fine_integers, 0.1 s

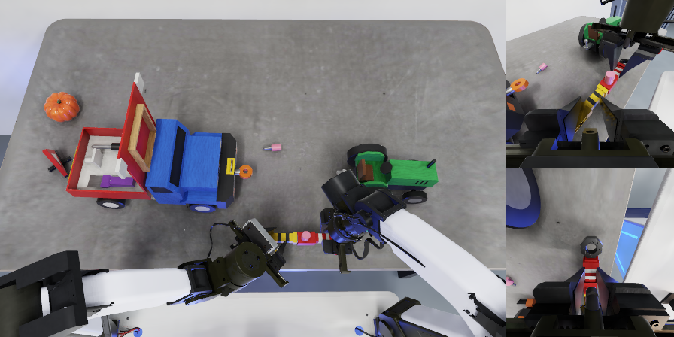R 186 -170 55, 2 18 -98, -100 1 -2, 18. L 186 -66 67, 54 -62 -58, -77 -64 -4, 33. Camera 9 -5 835, 41 -1 -91, -1 -100 1
18590,-17004,5527,-21102,21258,1722,1782,18638,-6593,6654,22564,-10896,11965,3349

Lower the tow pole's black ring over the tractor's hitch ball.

18580,-17041,5504,-21141,21238,1721,0,20666,-4373,6144,22468,-9154,14011,3330
